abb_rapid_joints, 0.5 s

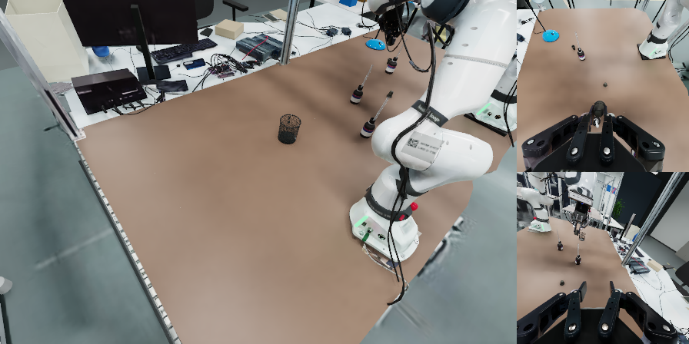R joints 9 -8 -27 -129 61 108 -136, 534 -481 374, 28 82 -50, 95 -15 29, 51. L joints -58 24 13 -87 -35 123 66, 452 -76 324, -11 -47 -87, -99 12 6, 21. Camera -57 1143 755, 46 -46 -76, -63 -77 8
T_ROB_R: MoveAbsJ [9.0,-8.2,-26.8,-129.3,61.2,108.3,-136.3], vmax, fine, tool0;
T_ROB_R: g_MoveTo 51.1;
T_ROB_L: MoveAbsJ [-57.6,24.3,12.8,-87.1,-35.2,122.8,66.2], vmax, fine, tool0;
T_ROB_L: g_MoveTo 20.6;

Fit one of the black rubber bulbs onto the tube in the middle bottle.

T_ROB_R: MoveAbsJ [8.4,0.5,-26.5,-119.5,49.2,111.2,-138.8], vmax, fine, tool0;
T_ROB_R: g_MoveTo 51.2;
T_ROB_L: MoveAbsJ [-63.0,24.8,17.4,-84.7,-19.2,117.0,52.8], vmax, fine, tool0;
T_ROB_L: g_MoveTo 0.0;
